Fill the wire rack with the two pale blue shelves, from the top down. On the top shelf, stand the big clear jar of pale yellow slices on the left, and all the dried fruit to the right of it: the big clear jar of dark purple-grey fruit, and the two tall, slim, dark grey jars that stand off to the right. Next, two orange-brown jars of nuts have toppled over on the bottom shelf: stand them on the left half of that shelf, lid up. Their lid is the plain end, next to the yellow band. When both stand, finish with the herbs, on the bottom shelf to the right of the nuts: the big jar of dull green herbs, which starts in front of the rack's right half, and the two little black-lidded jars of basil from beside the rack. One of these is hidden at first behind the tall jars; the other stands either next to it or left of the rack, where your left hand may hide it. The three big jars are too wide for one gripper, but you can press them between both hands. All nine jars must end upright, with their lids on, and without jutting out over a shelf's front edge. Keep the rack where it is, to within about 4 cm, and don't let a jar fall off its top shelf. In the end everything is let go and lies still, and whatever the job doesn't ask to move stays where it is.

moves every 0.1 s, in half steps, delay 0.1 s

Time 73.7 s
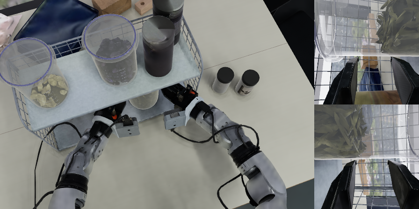C570 R507690337429515569500402521037e564675269 L483688331537514592507598482036e461665248

R511502510501506498500 L472502507501490504500
R512504513499506497500 L475502506501490504500
R511504510 L479500505499492504500
R506500506 L486500504
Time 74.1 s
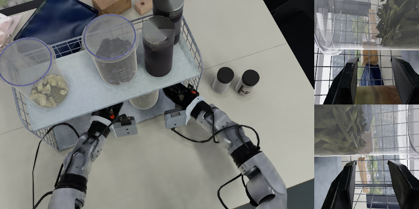C570 R508690338430516570499402521037e565675269 L480689332534514593506598483036e461665248

R503498503 L494500500
L496500501
hold
hold
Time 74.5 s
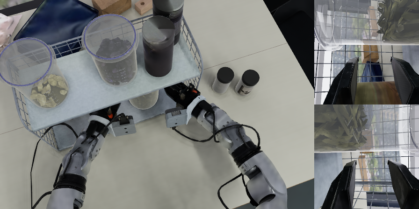C570 R508690339431516570499402521037e565674269 L479689332533515593506598482036e461665248

hold
hold
R507498475500500500529 L505498479500500500540
R514496448500500500529 L508496458500500500540
